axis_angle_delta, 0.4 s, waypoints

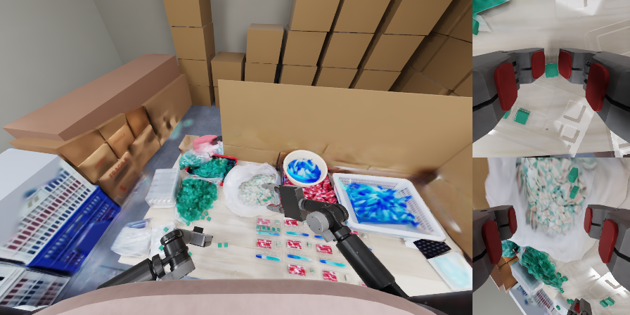R 542 -184 133, 57 37 -73, -72 -21 -66, 105. L 359 163 21, 29 -7 -95, -26 -97 0, 21. Base. Camera 79 -1 943, 68 -1 -73, -1 -100 1

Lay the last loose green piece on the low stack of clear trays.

right position: 0.0 0.0 0.0; gripper: 10.6
left position: -0.1 2.7 8.4; rotation: -0.50 -0.48 0.72 0.2; gripper: 2.1
